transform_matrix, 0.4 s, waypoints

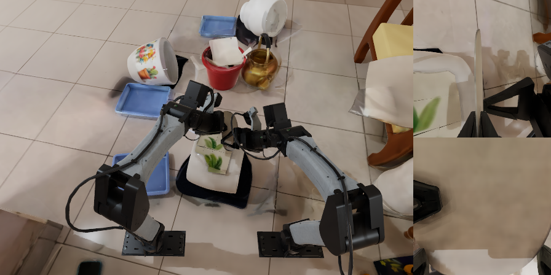R 299 -37 312, 25 75 -61, 26 -66 -70, 88. L 336 -5 349, 29 -62 -73, -25 -78 57, 4. Camera -109 36 1008, 52 2 -85, 1 -100 -2
right matrix: 0.933 0.264 0.245 0.299 -0.010 -0.661 0.750 -0.037 0.360 -0.702 -0.614 0.312; gripper: 0.088
left matrix: 0.924 -0.253 0.286 0.336 -0.022 -0.782 -0.622 -0.005 0.381 0.569 -0.729 0.349; gripper: 0.004

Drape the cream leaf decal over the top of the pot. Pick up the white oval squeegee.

right matrix: 0.934 0.261 0.243 0.299 -0.006 -0.670 0.742 -0.037 0.356 -0.695 -0.625 0.311; gripper: 0.098
left matrix: 0.923 -0.261 0.284 0.334 -0.026 -0.777 -0.629 -0.009 0.385 0.573 -0.724 0.352; gripper: 0.000
